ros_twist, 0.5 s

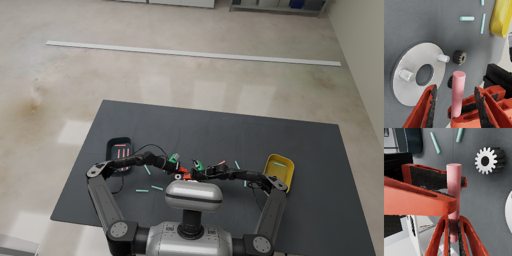R 375 53 128, 1 82 -58, 0 -58 -82, 8. L 408 67 126, -2 -81 -58, -2 -58 81, 36. Camera -107 -3 1363, 56 4 -83, 9 -100 2

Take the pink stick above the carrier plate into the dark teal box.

right_twist: {linear: {x: -0.001, y: 0.001, z: 0.000}, angular: {x: 0.01, y: 0.00, z: 0.01}}
right_gripper: {position: 0.000}
left_twist: {linear: {x: 0.000, y: 0.002, z: 0.000}, angular: {x: 0.00, y: 0.00, z: 0.00}}
left_gripper: {position: 0.036}
